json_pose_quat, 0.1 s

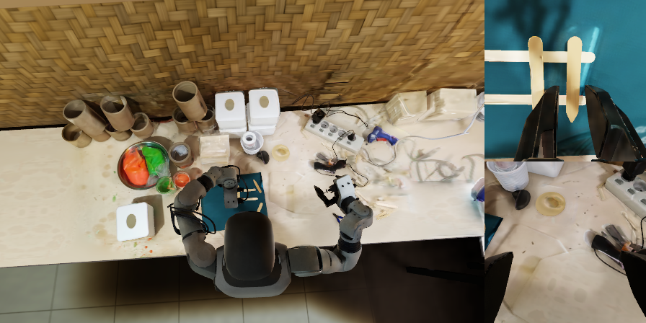R 241 -275 200, 74 33 -59, 38 -92 -4, 82. L 249 68 21, -18 0 -98, -4 100 1, 20. Camera 45 23 1089, 30 0 -95, -3 -100 -1
{"right": {"position": [0.241, -0.275, 0.200], "rotation": [0.106, -0.877, -0.164, -0.440], "gripper": 0.082}, "left": {"position": [0.249, 0.068, 0.021], "rotation": [0.092, 0.022, -0.996, -0.001], "gripper": 0.020}}

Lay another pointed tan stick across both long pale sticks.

{"right": {"rotation": [0.105, -0.877, -0.164, -0.440]}, "left": {"position": [0.249, 0.068, 0.026]}}
